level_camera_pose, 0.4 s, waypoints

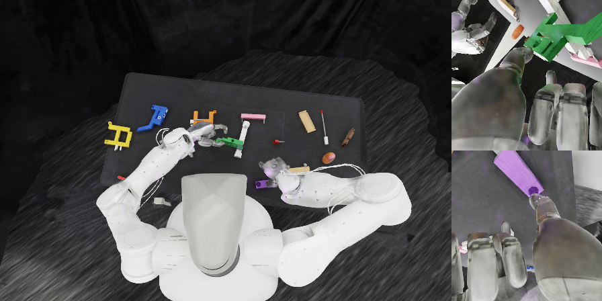R 171 1197 256, 2 100 2, 23 2 -97, 52, tips -51 -66 201, -49 -128 202, -24 -78 98, -3 -82 92, 18 -87 80. L -20 1176 423, 77 62 -14, 21 -5 98, 39, tips -47 69 198, -46 117 198, -25 75 101, -5 78 96, 15 80 86. Camera 1288, -1 96 30, 100 1 0
R543799314502600502523502403052t500500500i500500500m500500500r500500500l500500500 L495794356577562486521495598039t500500500i500500500m500500500r500500500l500500500

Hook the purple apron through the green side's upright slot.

R545809308500600500513500401055 L495794356577562486521495598042i500499500
